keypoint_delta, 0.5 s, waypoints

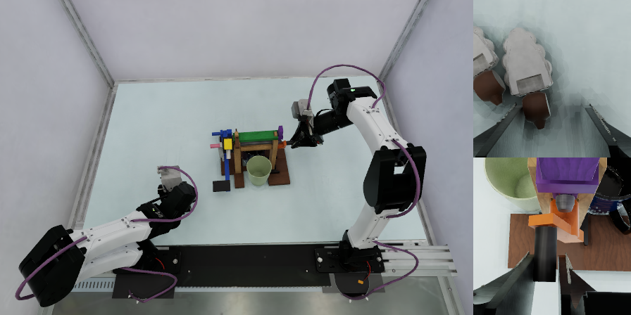R 153 783 502, -86 51 -6, -7 0 100, 12. L -222 942 388, -11 63 77, 99 1 14, 36. Camera 961, -2 87 50, 100 3 0

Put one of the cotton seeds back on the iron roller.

R500500500499500512501500488 L498487498497500499506501500
